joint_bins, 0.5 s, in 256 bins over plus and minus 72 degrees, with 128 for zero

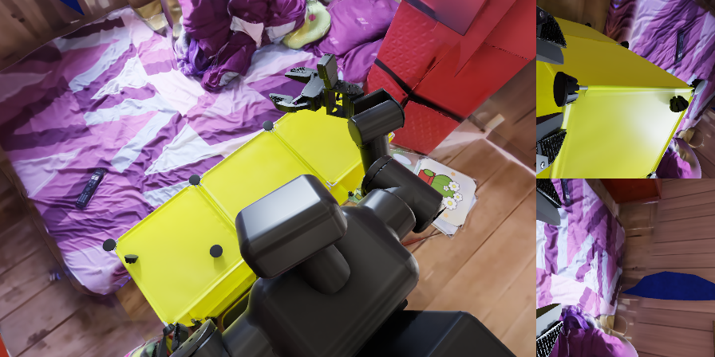R joints 1 -16 -33 -147 -16 71 36, 478 -329 217, 92 28 -29, 29 -96 -2, 82. L joints -15 108 -114 -131 81 -55 -6, 162 348 2, 71 -33 -62, -1 -89 47, 55. Camera 27 103 963, 29 -26 -92, -67 -75 0

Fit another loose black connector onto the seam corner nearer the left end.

128 128 128 128 128 128 128 255 131 134 122 128 123 120 122 174
